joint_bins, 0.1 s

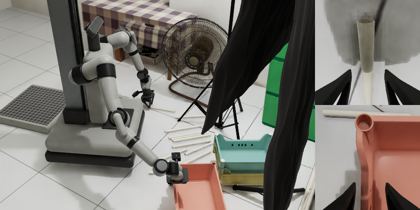R joints -27 38 -9 -41 -22 -44 -82, 435 -368 135, -7 48 -87, 99 15 1, 41. L joints -19 76 -71 -86 -114 -11 0, 207 416 27, 20 -4 -98, 19 98 0, 44. Camera 471 -1535 1372, -9 82 -56, 99 11 0

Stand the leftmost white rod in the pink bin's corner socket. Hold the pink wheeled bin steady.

129 126 134 128 123 127 126 115 129 127 129 129 128 128 128 126
